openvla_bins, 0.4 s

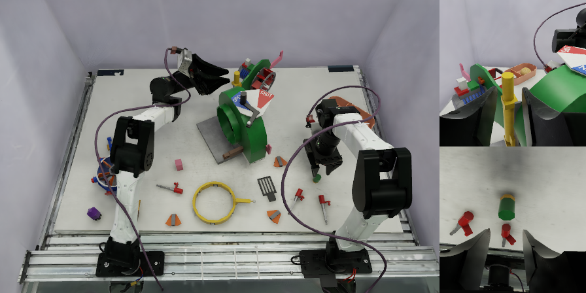R 326 80 996, 1 52 86, 99 -14 7, 41. L 14 -221 950, 93 -27 -25, 11 86 -50, 31. Camera 971, -2 -51 -86

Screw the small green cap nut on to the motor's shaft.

128 135 142 130 129 129 129 128 128 128 128 128 128 98
